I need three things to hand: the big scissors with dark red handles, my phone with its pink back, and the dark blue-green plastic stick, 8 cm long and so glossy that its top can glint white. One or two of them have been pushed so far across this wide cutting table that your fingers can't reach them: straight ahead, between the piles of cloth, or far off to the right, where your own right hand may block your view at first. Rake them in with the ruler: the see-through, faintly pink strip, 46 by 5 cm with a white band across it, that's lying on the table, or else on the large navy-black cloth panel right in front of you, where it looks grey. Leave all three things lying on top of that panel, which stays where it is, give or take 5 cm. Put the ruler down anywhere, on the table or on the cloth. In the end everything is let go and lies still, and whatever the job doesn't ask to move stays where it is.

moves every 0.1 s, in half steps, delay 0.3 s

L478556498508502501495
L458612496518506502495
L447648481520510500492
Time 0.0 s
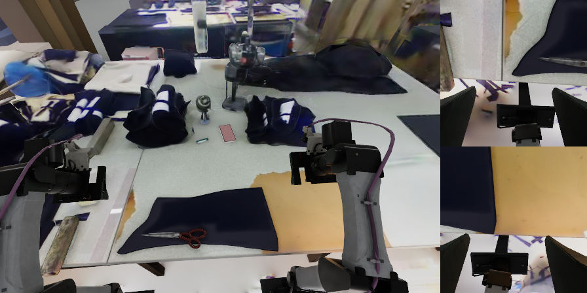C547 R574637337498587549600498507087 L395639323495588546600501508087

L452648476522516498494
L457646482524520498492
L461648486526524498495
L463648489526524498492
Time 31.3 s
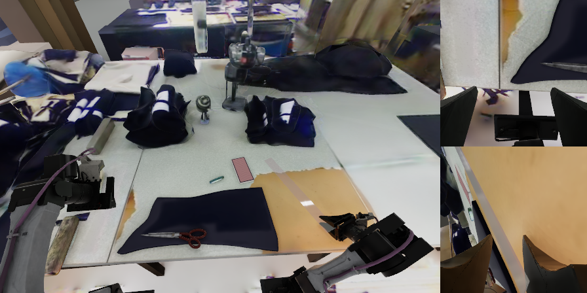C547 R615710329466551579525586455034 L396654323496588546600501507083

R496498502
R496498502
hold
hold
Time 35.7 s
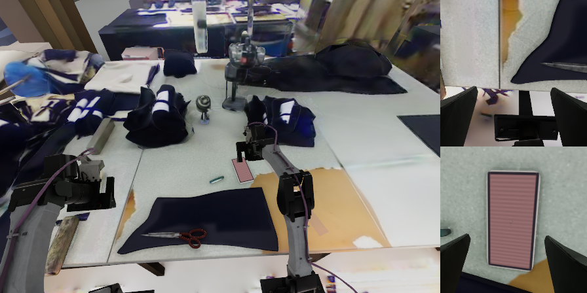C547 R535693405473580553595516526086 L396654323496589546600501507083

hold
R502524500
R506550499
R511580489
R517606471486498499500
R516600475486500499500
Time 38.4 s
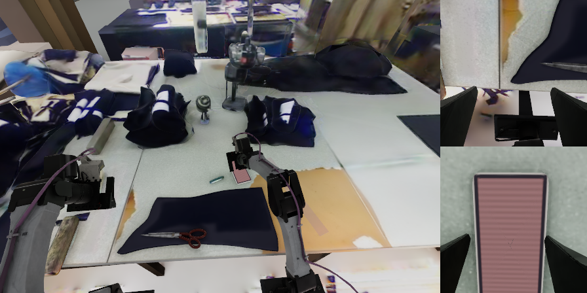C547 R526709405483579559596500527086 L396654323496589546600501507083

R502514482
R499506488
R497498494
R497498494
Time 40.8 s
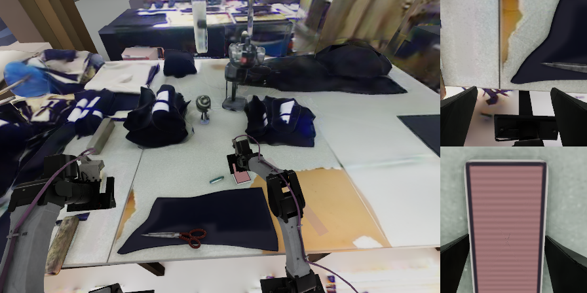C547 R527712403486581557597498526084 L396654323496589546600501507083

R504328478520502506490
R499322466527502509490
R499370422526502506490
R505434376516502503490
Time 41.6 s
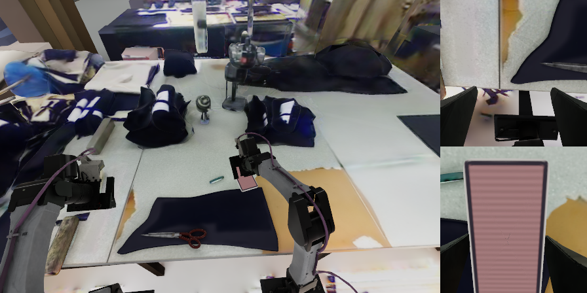C547 R529688375484583553596499529084 L396654323496589546600501507083

R507504404516510503490
R506532438514512503490
R508562481510512501490
R508576501506512499490
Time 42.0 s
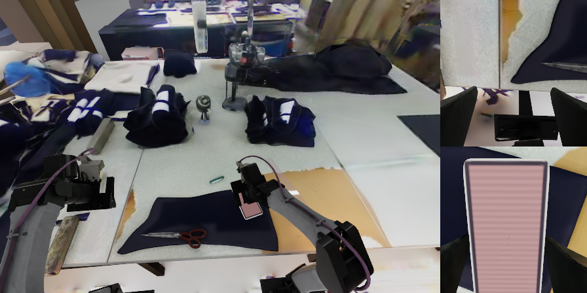C547 R530690346483584552595500531084 L396654323496589546600501507083

R507562517508510499490
R507554517504508498490
R507542515504506496490
R504530518504506498490
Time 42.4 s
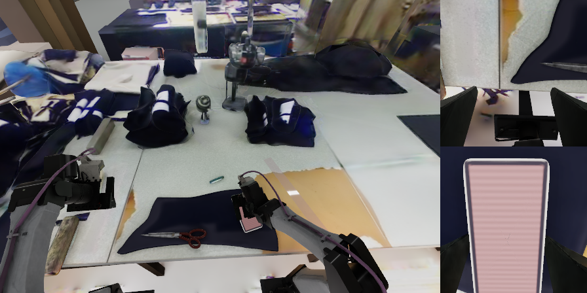C547 R530700339483582555596501529084 L396654323496589546600501507083

R504514518504506498490
R502506518504506498490
R502502518506506499490
R502502518506506499490
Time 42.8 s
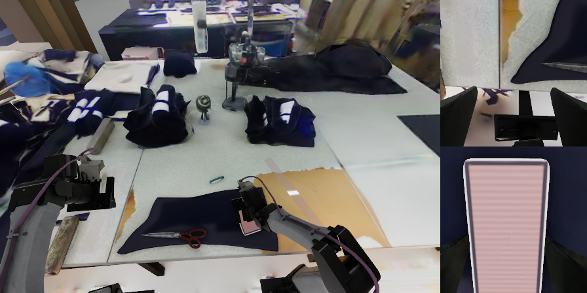C547 R530708338483582555596500529084 L396654323496589546600501507083

R504500518506506499490
R504500518506506499490
R505500514504506498490
R503500510
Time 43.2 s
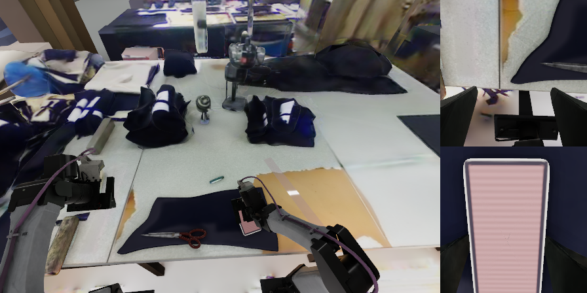C547 R530708339483582555596500529084 L396654323496589546600501507083

R503500508
R501500508
R501498506
R500498504
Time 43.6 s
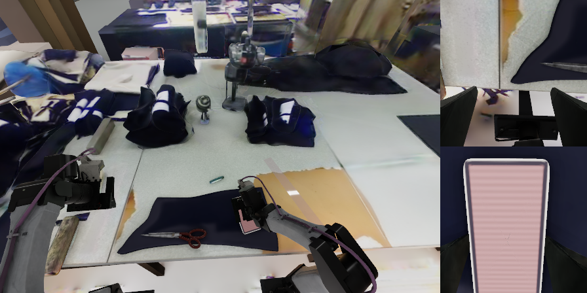C547 R530708340485581557596499527084 L396654323496589546600501507083

R500498504
R500498504
R500496504
R498498502
R498496502
R498496502
R498496502
R498496502
hold
R498496502
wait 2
R500498502500500500514 L535518495500526500500
L571536490498554502500
R500482500 L598550483498576502493
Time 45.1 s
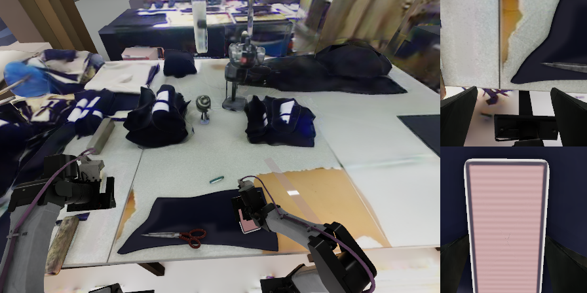C547 R530708340486581557597499526084 L396654323496589546600501507083

R500468496 L612548482500588500493
R500428496 L612546482500592500490
R500388502504500504500 L614546482500594500494
R540364506505506507500 L614548482500594500492
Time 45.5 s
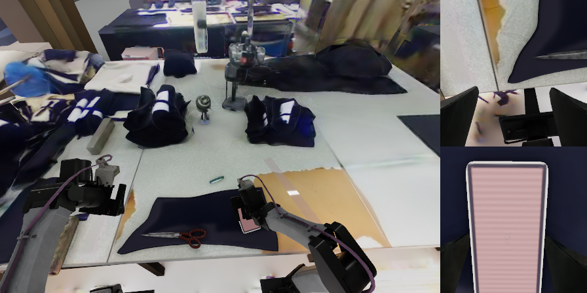C547 R530707340486582556597498526086 L405661322505590543599502483079

R580364503503510506500 L612550480502592498495
R613372496500512504500 L612550478500592498492
R613376494498508502500 L611552476498592498494
R611376494496504502500 L612554478496594498492
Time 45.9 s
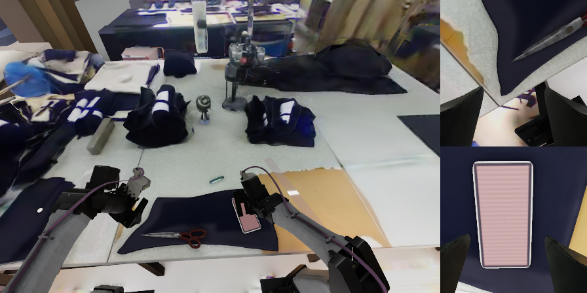C547 R532694339488583554597498525086 L420668320521591536583503444070

R609378494496502502500 L611560476496592500494
R609378494498502502500 L613560476496594500492
R607384496496500502500 L611558472496592500495
R564432500496494502500 L593568476496578498495
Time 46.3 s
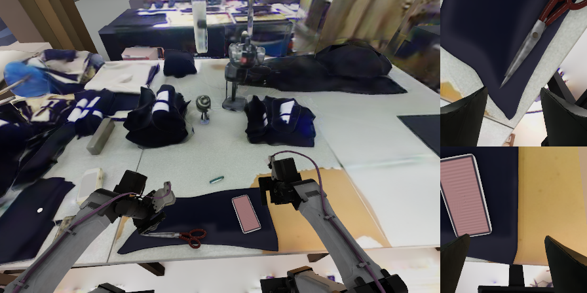C547 R558669338498586551600497508086 L440676317535591520543503410059

R522474506500488504500 L576574483496564496500
R492502497498484504500 L544554484496540496500
R490506495497488506500 L524534482494524497500
R492504495498492504500 L513514485496514496500
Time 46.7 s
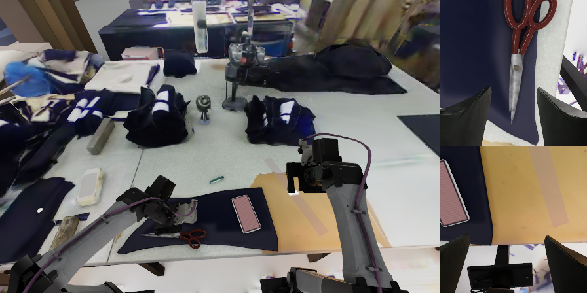C547 R575651337503586550600496501086 L456686316538592503501502400051

R492504495498494504500 L513508487497510494500
R494504497500496504500 L513510485496508496500
R496504498 L513510485494506495500
R498504498 L509508487494504495500
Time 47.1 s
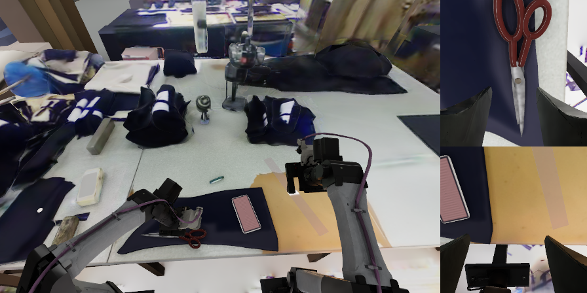C547 R575651337500587550600497505086 L459690315538592498490502401050

R498504498 L507504493
R500504498 L504504496
R500504498
R500504498
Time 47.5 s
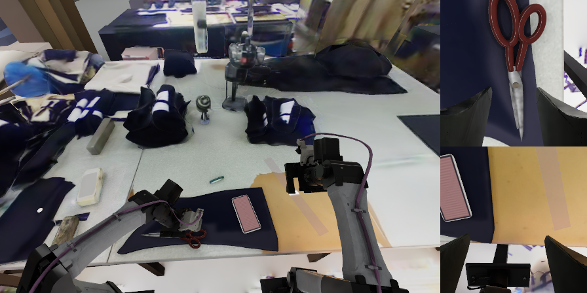C547 R574651337498587550600499507086 L460691314540592496487501401050

R500504498
R500504498
hold
hold
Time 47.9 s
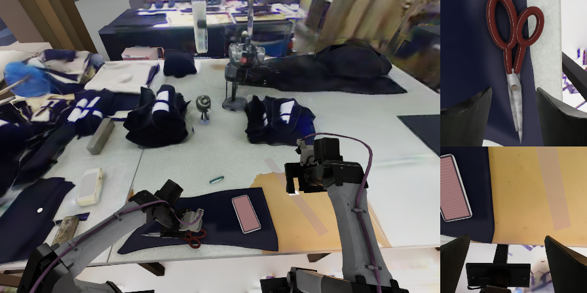C547 R574651337498587549600499507086 L461691313541591495487500401050

hold
hold
hold
hold
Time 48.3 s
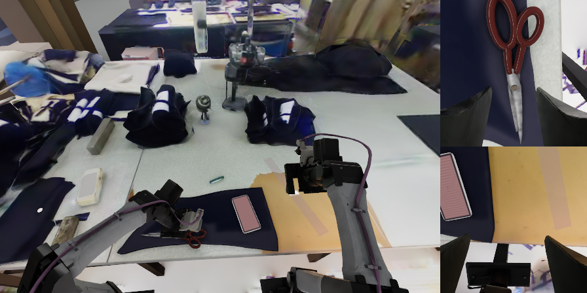C547 R574652337498587549600499507086 L461692313541591495487500401050

hold
L498528502
L496556504502502502500
L490576501
L488580501
L490562501
L490546501
L492526503
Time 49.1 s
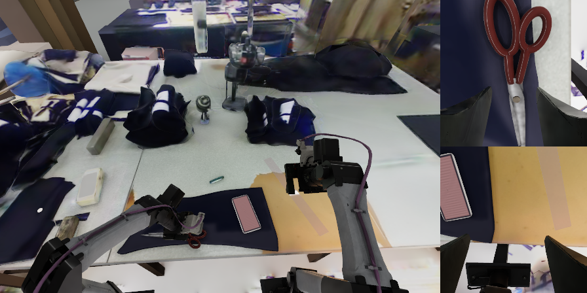C547 R574652337498587549600499507086 L461701314541591495486501401050

L491516505
L491508505
L491504505
L491502505
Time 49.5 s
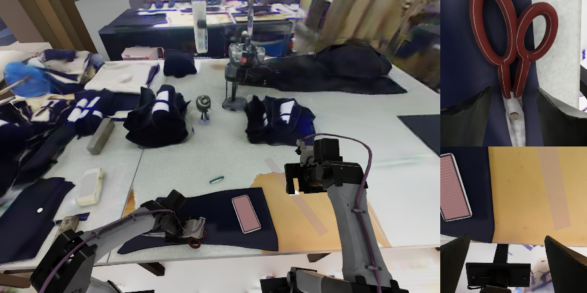C547 R574652337498587549600499507086 L461709314540591494485500401050

L493500505
L493500505
L491500507
L493500505
L496500504
L496500504
L496500504
